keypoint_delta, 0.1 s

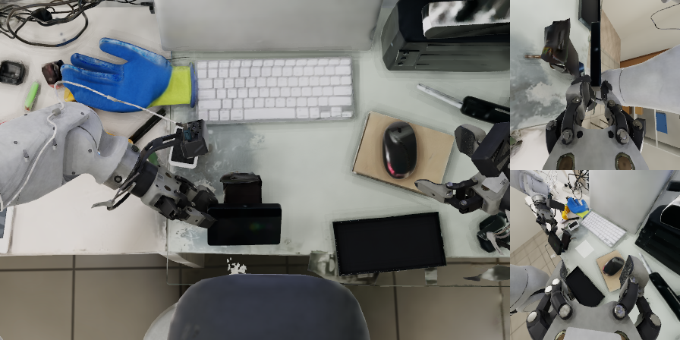R 264 949 187, -76 40 51, 62 21 75, 100. L -78 1077 115, 79 44 -43, 8 -77 -64, 17. Camera 1166, 0 98 17, 100 0 0

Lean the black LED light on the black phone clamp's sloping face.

R500500500497499497503501503 L499510504501512511504486489
